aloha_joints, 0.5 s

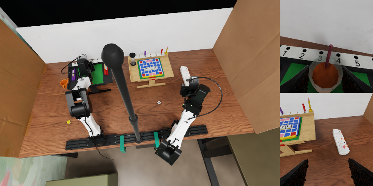R joints -41 37 37 -28 -31 -15, 245 -343 250, 90 -12 -41, -12 -99 1, 62. L joints 7 105 71 11 -4 -3, 542 333 205, 90 19 -40, 21 -98 0, 43. Camera -194 -10 1011, 48 -3 -88, -10 -99 -2
[0.127, 1.838, 1.237, 0.191, -0.062, -0.048, 0.45, -0.710, 0.646, 0.641, -0.489, -0.533, -0.261, 0.65]

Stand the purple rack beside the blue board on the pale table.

[0.127, 1.839, 1.231, 0.202, -0.062, -0.048, 0.68, -0.710, 0.646, 0.641, -0.489, -0.533, -0.261, 0.66]
